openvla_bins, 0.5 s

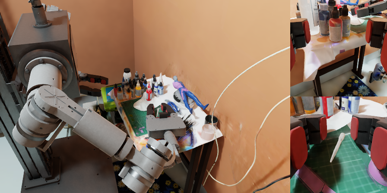R 71 61 1293, -11 -38 92, 99 -6 9, 54. L -267 -60 1410, 97 20 -11, -21 64 -74, 106. Camera 884, 0 -79 -62

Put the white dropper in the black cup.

128 132 131 128 128 129 135 128 128 128 128 128 128 255
